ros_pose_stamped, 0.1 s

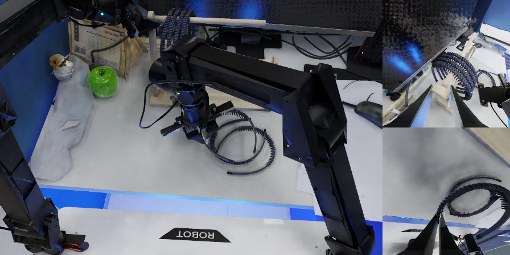R 243 -8 63, -11 -18 -98, 41 -91 12, 3. L 460 125 223, 38 -78 -50, -86 -50 12, 33. Camera -114 -7 704, 52 4 -85, 6 -100 -1
right_pose: {position: {x: 0.2435, y: -0.0082, z: 0.0627}, orientation: {x: 0.973, y: 0.204, z: -0.074, w: 0.077}}
right_gripper: {position: 0.0031}
left_pose: {position: {x: 0.4604, y: 0.1248, z: 0.2230}, orientation: {x: 0.766, y: -0.405, z: 0.404, w: 0.292}}
left_gripper: {position: 0.0331}

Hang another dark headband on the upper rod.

right_pose: {position: {x: 0.2377, y: -0.0124, z: 0.0842}, orientation: {x: 0.973, y: 0.203, z: -0.074, w: 0.076}}
right_gripper: {position: 0.0000}
left_pose: {position: {x: 0.4605, y: 0.1249, z: 0.2231}, orientation: {x: 0.767, y: -0.405, z: 0.404, w: 0.292}}
left_gripper: {position: 0.0243}
